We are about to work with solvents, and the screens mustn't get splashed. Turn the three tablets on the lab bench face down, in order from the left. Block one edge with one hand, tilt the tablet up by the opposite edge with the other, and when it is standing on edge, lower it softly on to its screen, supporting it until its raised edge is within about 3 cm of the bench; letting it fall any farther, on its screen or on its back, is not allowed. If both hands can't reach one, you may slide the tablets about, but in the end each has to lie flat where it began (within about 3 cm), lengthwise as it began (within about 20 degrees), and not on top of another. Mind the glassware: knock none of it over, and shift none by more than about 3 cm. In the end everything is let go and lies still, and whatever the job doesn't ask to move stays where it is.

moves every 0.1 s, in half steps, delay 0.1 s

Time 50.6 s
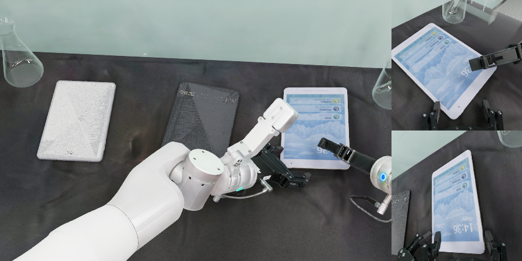C556 R567698372473567569584552482071e612623258 L547707371571555544557490419070e453639287

R484490501 L515500485
R484490501 L515500485
R484490503 L515500485
R484490503 L515500487
R484490503 L515500487
R484492503 L515500485
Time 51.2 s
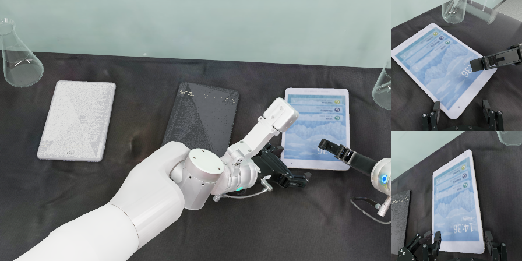C556 R567698372473567569583553482071e613624258 L548707371571555543557490419070e454639287

R484492503 L515500485
R484492503 L515500485
R484492503 L515500485
R484492503 L515500485
R484492503 L515500485
R482482503504500502500 L513500485
R480472503508502501500 L513500487
R474454502514506499500 L511500489
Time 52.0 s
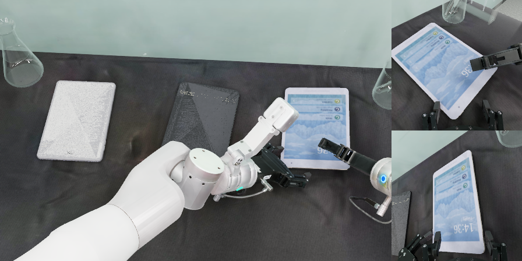C556 R567697372474566571583553482071e613623257 L547707371571555543557490419070e454639287

R470446500518508497500 L509500491
R462444498520506493496 L507500491
R462450498517506487495 L506500494
R458456501513506483489 L506500496496500496500
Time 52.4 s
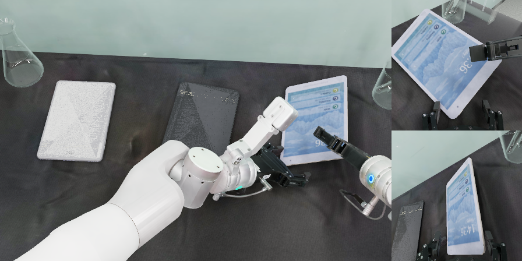C556 R563687372482558580585550482069e614623256 L547706371572555543557489418070e454638287

R454458503511506483491 L506498498492496495500
R446464506511502481481 L506496500488492493500
R444472508511500479485 L506494500483490491500
R447484512508498471476 L506494500481488489500
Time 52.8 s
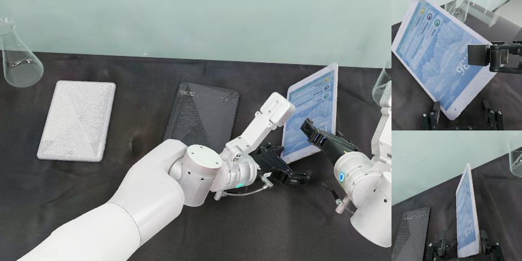C556 R555680373494553585590540482052e611624261 L548706372572555542559482421070e455638287

R449490515508498465484 L504494502483488489500
R453494519510498463480 L504496502485490491500
R459498519512500463488e451522541 L504496500488490493500
R471502514506500466482e456518535 L486494493492494497500
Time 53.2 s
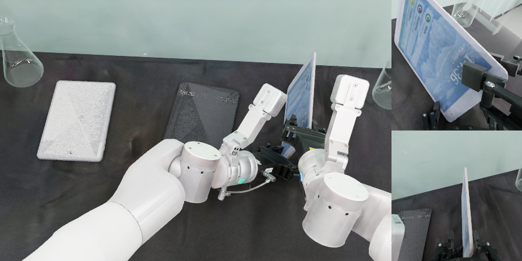C556 R547678376506547588597518484027e603626269 L548704372573554542564470429070e455639286

R475508510500500472488 L467490484
R489504509501500480480 L445482484
R495500508501500488486 L437474480
R500500506499500492494 L439472480
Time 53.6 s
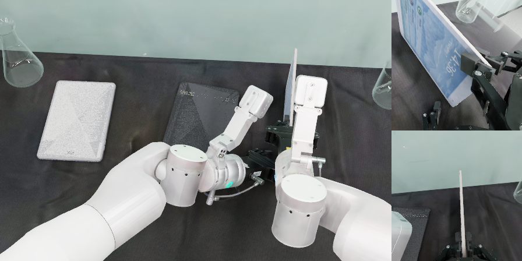C556 R542679377513544589599501485007e596628274 L541703369572556541565468431070e442641286

R504500504500500494494 L437472482502498500500
R506500502500502498494 L435470484504496502500
R506500502 L437468486504496502500
R500494504499502492494 L437468488504494502500
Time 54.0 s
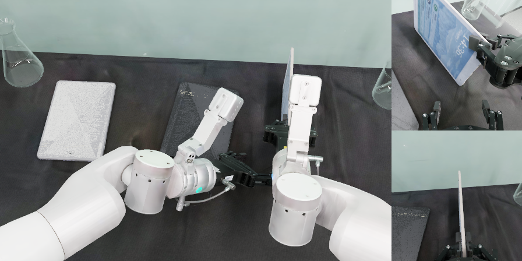C556 R542679378514544589599499485007e595628275 L528699365570556543566470432070e425642284

R494486504497500486494 L433466488506494502500
R488482505499500484494 L435468488506494502500
R490480507499500482494 L435468490506494504500
R492482507498498476494 L435466488506494504500
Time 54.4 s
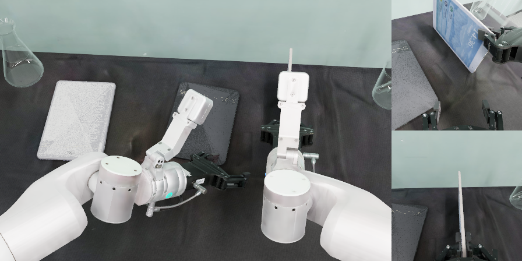C556 R541678378518545587598489485007e593627278 L514695362567557548570474433070e412641280

R496480506500498476494 L435466490506494502500
R504486506500498476494 L435470490504494502500
R512494505498498474494 L433468490504494504500
R518496505500500476494 L435468492506494504500
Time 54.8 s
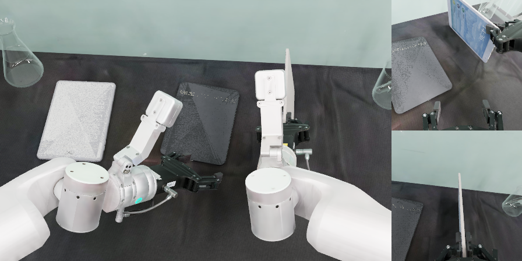C556 R540677377524544587595473487007e589625280 L501690359563558552573477435070e400638275

R522496505500500476494 L435466492506494504500
R528498502500498474494 L433466490506494504500
R530498502500498474494 L435466492506494504500
R534500502500498476494 L433468490506494504500
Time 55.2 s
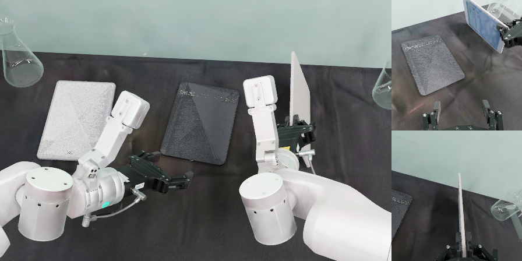C556 R544679377530541586589456490007e588625281 L488685357559558556576482438070e391634268

R538502502500498474494e506508494 L433468490506494504500
R538502500500500474494e505510492 L433468492506492504500e461480458
R540516497498502472494 L439468492506494504500e465482460
R542522497498498466494 L441470490506494504500
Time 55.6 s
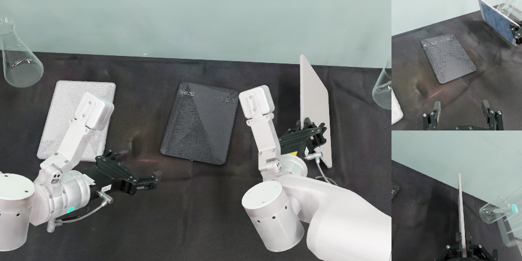C556 R550681376535536586580441492007e589626281 L475681355555558560579487440070e383630261

R530528498498498462494 L464478496
R520530499500498462494 L490486501
R498534500500498462494 L504490502
R488536501498500462494e446546504 L502490504
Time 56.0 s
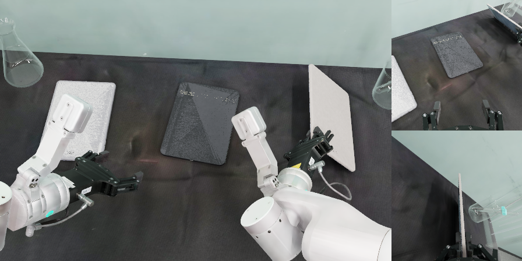C556 R556687376542529586563422495007e585628282 L469679353552558562581489442070e379627257

R478536503498500466494e444550500 L502488504
R482536501498502472494 L502488504
R490522501499500482494 L502492502
R496510498500500494514 L500494502
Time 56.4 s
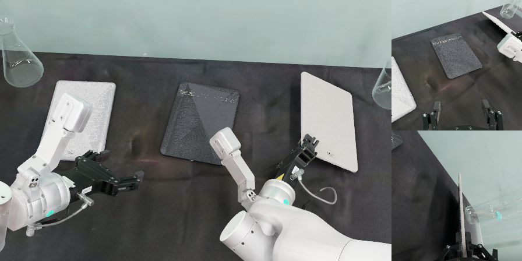C556 R553694376547520586544410496007e575636282 L469678353553558562581489442070e379627257

R500502500500500500512 L500496502
R500502500500500500524
R502498502502500500516e501516488
R502498502502500500524e503520486
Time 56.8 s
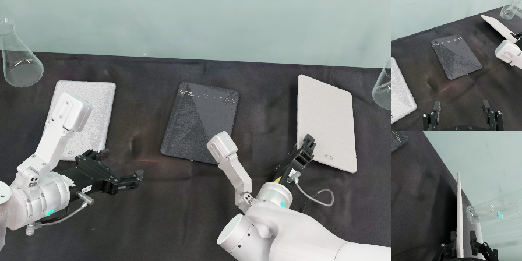C556 R552695376547520586543410497026e574637282 L469678354553557562581489442070e379627257

R508504499500504500516
R510504499500502498524
R502496502502500498516
R498500502503500510510
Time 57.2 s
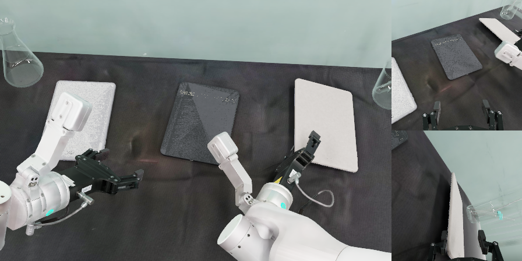C556 R552696376548520586543410497054e575639280 L469678354553557563581489442070e379627257

R498504502503500522500e519522479
R498508500504500530500e526526470
R501516492502502536500
R498514494502502534500
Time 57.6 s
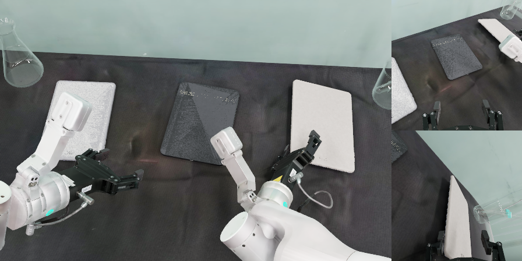C556 R551697376544525586557418495060e577642278 L469678354553557563581489442070e379627257

R496506498502502530500
R496504498504502524500
R494506496503500522500e510524475
R492510497501500522500e510526473
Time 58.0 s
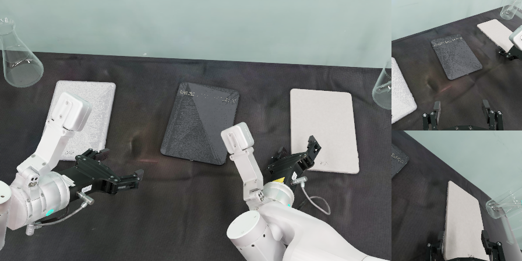C556 R549698376538532587572431493060e580643275 L469678354553557563581489442070e379627257

R500510494499502516500
R504504498
R506498502
R506498502
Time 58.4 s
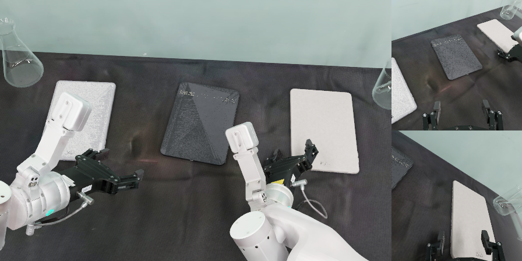C556 R547700375535535587578438494060e582645273 L469678354553557563581489442070e379627257

R506498502
R506498502
hold
hold
hold
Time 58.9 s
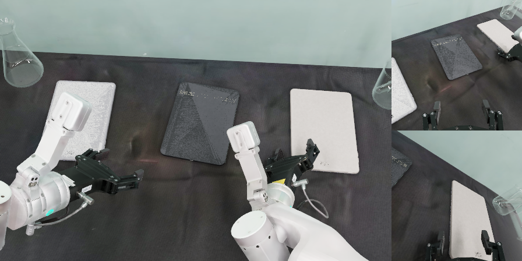C556 R548700375535535587578438493060e582645272 L469678354553557563581489442070e379627257

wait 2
R500478494498500506500
R497456488497502516500
R498430476498504526510
R498416464496504530510
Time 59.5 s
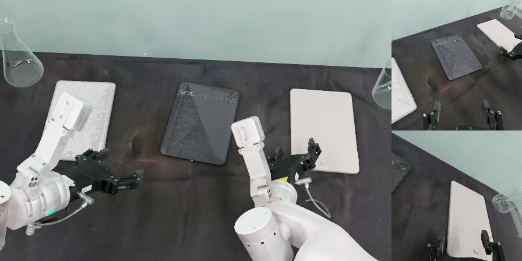C556 R547695373533540585583444494062e586644270 L469678354553557563581489442070e379627257

R497420448496504532507e549504457
R496428438496504532500e543514449
R496454438494502528500
R497462448495502522500
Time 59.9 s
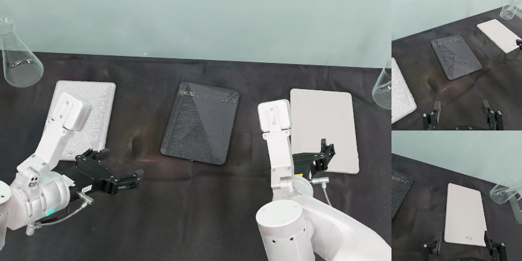C556 R546680362526549583593464493070e595644264 L469678354553557563581489442070e379627257

R500480472499502510500
R499492492
hold
hold
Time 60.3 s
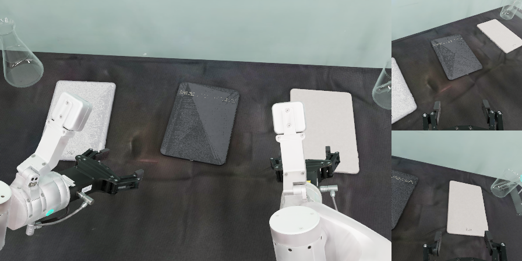C556 R546676358523552582595470493070e598644261 L469678354553557563581489442070e379627257

hold
hold
hold
hold
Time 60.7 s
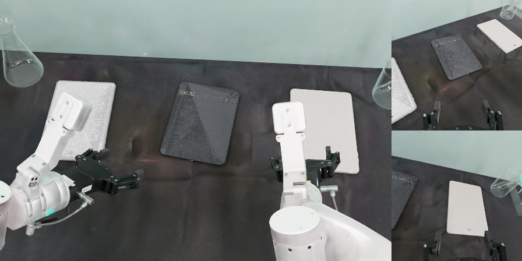C556 R546676358523552582595470493070e598644261 L469678354553557563581489442070e379627257

hold
hold
hold
hold
